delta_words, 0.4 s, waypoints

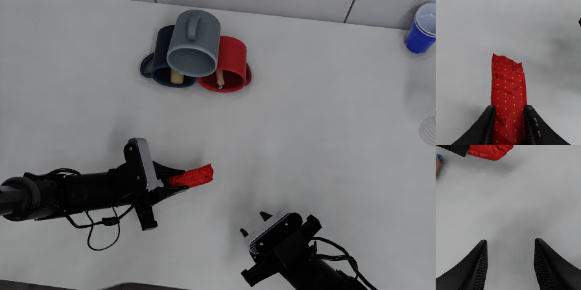R 65 800 130, -48 65 59, 78 1 63, 37. L -68 801 209, 82 52 23, 25 4 -97, 20. Camera 874, 0 95 33, 100 0 0

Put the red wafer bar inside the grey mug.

R right 0 tipaway 0 open 1 L right 4 up 25 away 61 tipaway 9 ccw 31 tipleft 2 close 3
